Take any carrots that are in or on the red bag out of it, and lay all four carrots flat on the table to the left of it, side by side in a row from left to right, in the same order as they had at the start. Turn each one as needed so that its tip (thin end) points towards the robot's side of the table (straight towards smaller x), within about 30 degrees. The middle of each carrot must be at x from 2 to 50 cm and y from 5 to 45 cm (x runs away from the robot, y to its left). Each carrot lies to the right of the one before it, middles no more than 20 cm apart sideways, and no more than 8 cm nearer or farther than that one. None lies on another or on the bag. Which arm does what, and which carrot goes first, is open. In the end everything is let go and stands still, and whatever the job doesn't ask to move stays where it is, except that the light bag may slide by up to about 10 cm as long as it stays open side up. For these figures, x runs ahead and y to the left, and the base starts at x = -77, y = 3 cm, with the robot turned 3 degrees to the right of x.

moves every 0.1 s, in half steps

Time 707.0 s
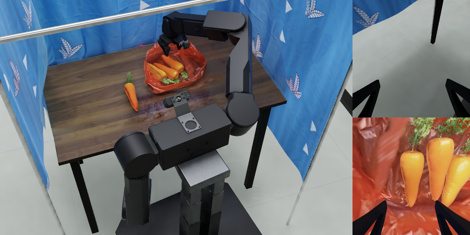C549 R497832632500600500423500437070e559760590 L480910579522553582593513467099e452890464

R504498502
hold
hold
hold
R502524496500500500479
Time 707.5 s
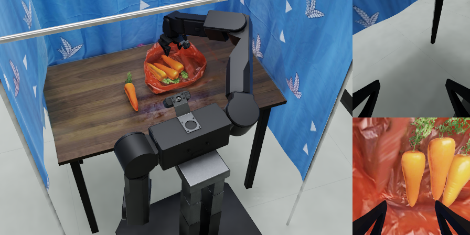C549 R497832633499600501423500437065e559761590 L480910579522553582593513467099e452890464

R504544491500502500479
R510556485496502498489
R507536486
R503524493
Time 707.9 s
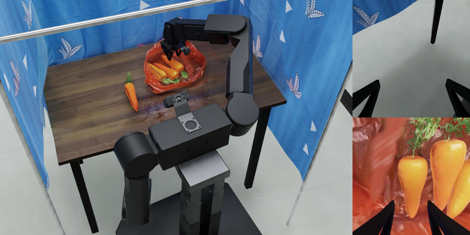C549 R498839631499600500422499437048e560764592 L480910579522553582593513467099e452890464

R502522496e507524508
R503528495e508528511
R499528488
R501518494
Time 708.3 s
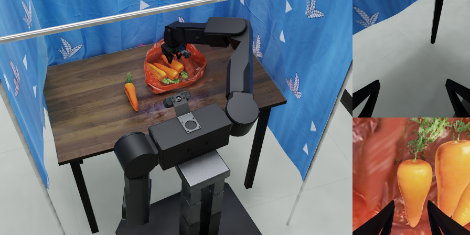C549 R498844631500600500422500438048e561768593 L480910579522553582593513467099e452890464

R497512496
R500516496
R500518496
R500514496
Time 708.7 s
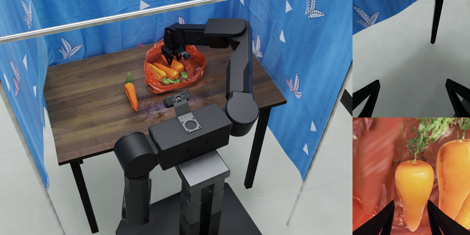C549 R498846631499600500422499438048e560769594 L480910579522553582593513467099e452890464

R500508496
R500504496
hold
R500502496
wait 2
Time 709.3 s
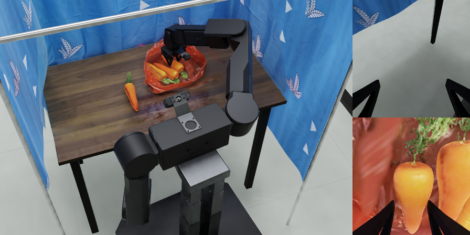C549 R498847631499600500422499437048e560770594 L480910579522553582593513467099e452890464

hold
hold
hold
R500500500500500500460
R500500500500500500460
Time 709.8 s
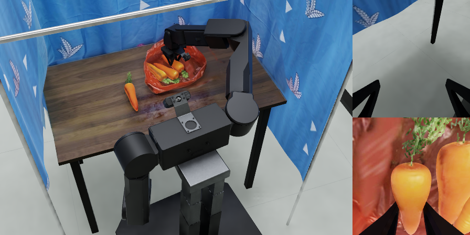C549 R498847630500600500422499437035e560770594 L480910579522553582593513467099e452890464

R500500500501500498467
R500498500500500500467
R498498499500500500467
R500474500
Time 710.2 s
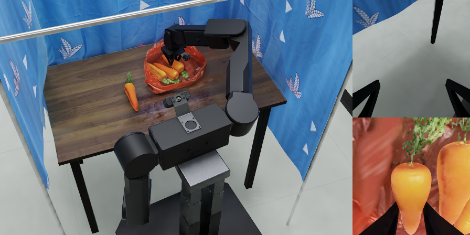C549 R498847630500600499422500437035e561769594 L480910579522553582593513467099e452890464

R501450498
R508420488
R516396481505500503490
R519392478
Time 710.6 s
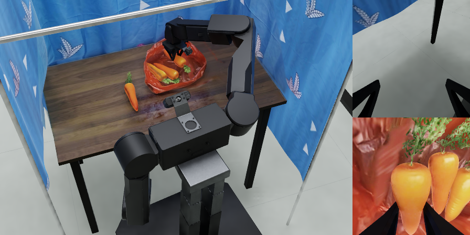C549 R501835627502600499422501437035e564763591 L480910579522553582593513467099e452890464

R518398477
R506410487
R499418497
R496448503
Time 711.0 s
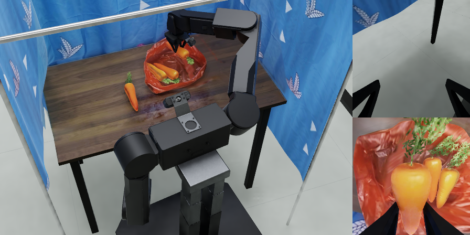C549 R503821625502600499422501437035e568756587 L480910579522553582593513467099e452890464

R496470507
R496482503
R496484503
R496484503
R496484503
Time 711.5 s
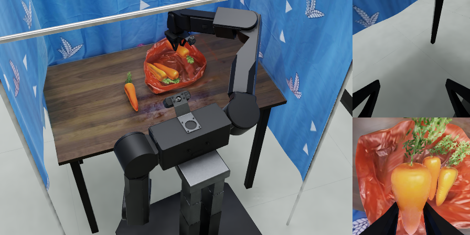C549 R503820625502600500422501437035e568755587 L480910579522553582593513467099e452890464

R496484503
R496488503
R497494501
hold
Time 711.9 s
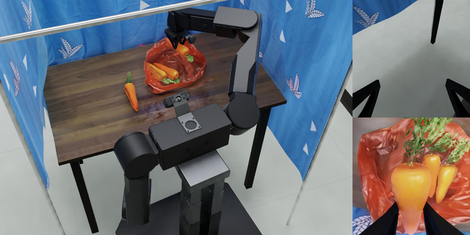C549 R503819625501600500422501438035e568754586 L480910579522553582593513467099e452890463

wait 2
B500505505
B498510510
B496514515
B494517518
B492519519
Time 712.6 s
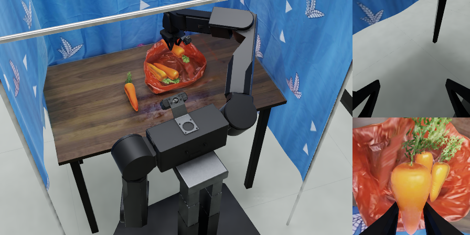C549 R497819623501600500423501436035e563754585 L475910576520553582594513469099e450890460

B492519519
B492519518
B492519518
B492519518
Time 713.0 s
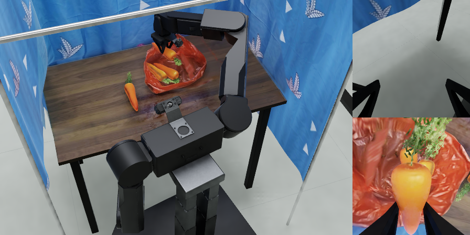C549 R487819618501600500426501433035e555754583 L468910570517553583595513472099e447890454

B492519518
B492519518
B492519518
B492519518
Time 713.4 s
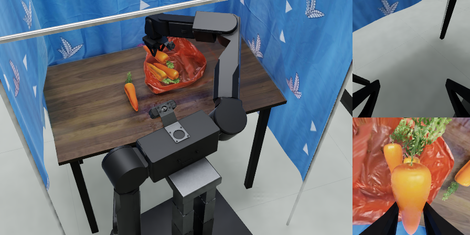C549 R479819613501600500428501431035e548754580 L461910565514553584596513476099e444890447

B492520519
B492520519
B492520519
B492519518
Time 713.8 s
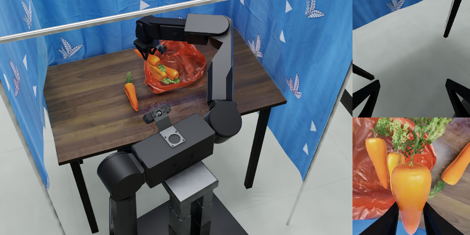C549 R470819607501600500431501428035e540754577 L453910558510553584597513480099e441890441

B492519518
B492519518
B492519518
B492519518
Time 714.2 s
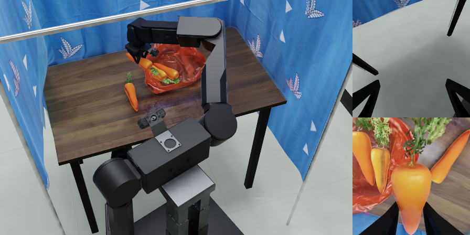C549 R461819602501600500433501425035e532754574 L447910552507553584598513483099e439890434

B492519519
B492519518
B492519519
B492520518
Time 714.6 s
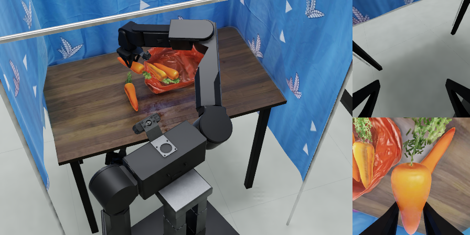C549 R453819595501600500436501423035e525754571 L440910545504553585598513487099e437890427

B492520518
B492520518
B494515513
B496510508
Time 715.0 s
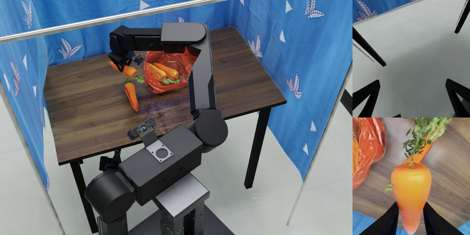C549 R445819589501600500439501421035e519754567 L435910539501553585599513490099e435890421

B498506504
hold
hold
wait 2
R498500499499510504490
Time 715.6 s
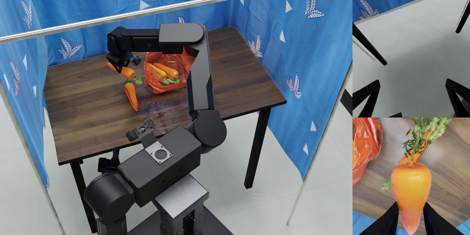C549 R444818588500600500438500421035e517754566 L433910538501553585599513491099e435890419

R498500496499520507490
R496500492499528510490
R499502489498532512490
R501502490497532516490
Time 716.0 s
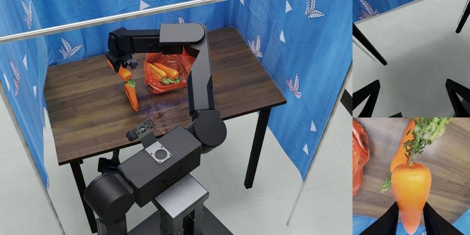C549 R442818587491600501422494437035e518754567 L433910538501553585599513491099e435890419

R502504491497532519490e528508508
R505506491494530519490e531516510
R505508491493528518490
R501508490489530522490
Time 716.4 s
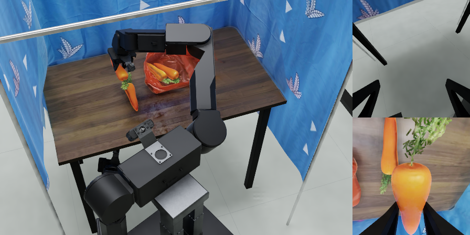C549 R441815586475597503412479458035e523757568 L433910538501553585599513491099e435890419

R503520490488530521490
R503518490488528521490
R501512490486528520490
R499510492484528518490
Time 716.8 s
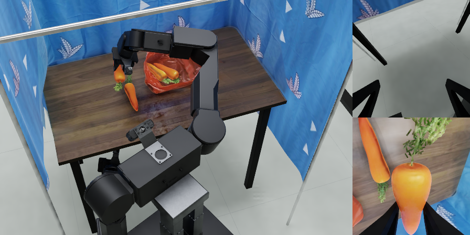C549 R440816585462592503409463481034e529768573 L433910538501553585599513491099e435890419

R499512492482530519490
R501512493481532516490e516568519
R500510497478532513490e511564515
R504504514482536509490
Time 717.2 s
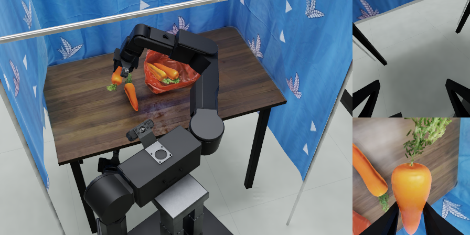C549 R439816581452588502412452505034e531779576 L433910538501553585599513491099e435890419

R498506509477538509490
R504518514479538498490e513456490
R514518520481538489490e510430482
R513500519486538486490
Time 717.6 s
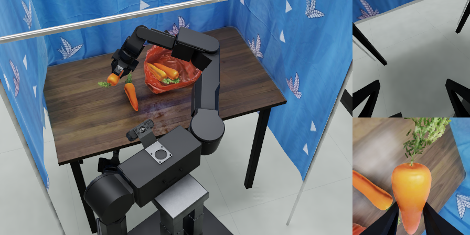C549 R438817580452588498417456535034e532774575 L433910538501553585599513491099e435890419

R508504515487538484490
R507514511487536481490
R503512503488532480490
R497508497491530477490
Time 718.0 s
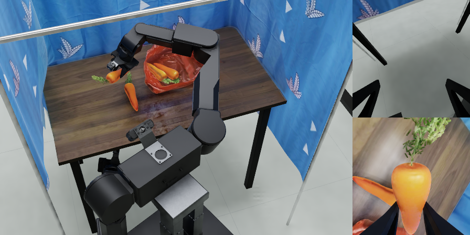C549 R439817581462593498426471560034e529764572 L433910538501553585599513491099e435890419

R495506496491530477490
R496506499494530476490
R499506502494530476490
R497504497495530478490
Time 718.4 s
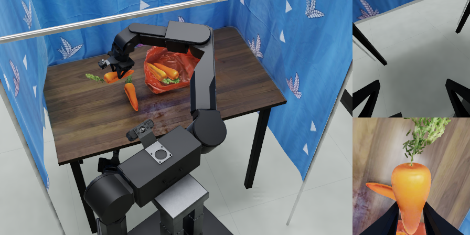C549 R439818580477597498439487578034e522757568 L433910538501553585599513491099e435890419

R497504497497532476490e470488493
R497504495498532477490e473494495
R492508491496530481490
R494510485497530482490
